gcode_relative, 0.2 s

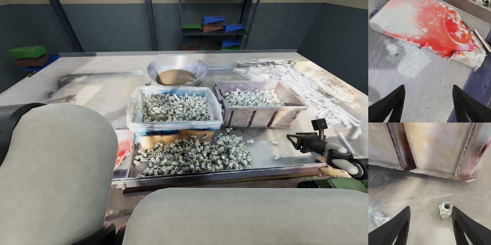R 473 -451 54, 86 22 -46, 24 -97 -2, 48. L 365 482 76, 37 -57 -73, -82 -57 3, 55. Base. Camera 62 58 565, 70 0 -72, 0 -100 0

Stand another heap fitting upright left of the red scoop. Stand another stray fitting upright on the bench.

T1 G91 G1 X-3.2 Y4.0 Z5.7 A-0.2 B0.8 C5.0 S36.2
T2 G91 G1 X-2.2 Y-20.4 Z6.4 A4.1 B2.4 C-6.0 S27.0
